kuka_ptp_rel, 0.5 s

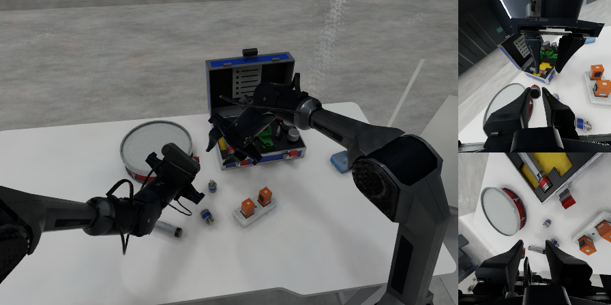R joints 27 112 -90 24 54 54, 382 -25 147, 14 47 -87, -57 -68 -46, 40. L joints -43 98 -37 -19 -37 36, 353 46 150, 81 -46 -36, -58 -72 -38, 21. Camera -107 13 723, 65 -8 -76, -10 -99 2

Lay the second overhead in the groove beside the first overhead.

R: PTP_REL {A1 1.16, A2 -1.59, A3 0.20, A4 -1.09, A5 1.42, A6 -4.93}
R: GRIP(41.0)
L: PTP_REL {A1 10.44, A2 -14.11, A3 2.27, A4 0.50, A5 21.38, A6 -2.16}
L: GRIP(0.0)
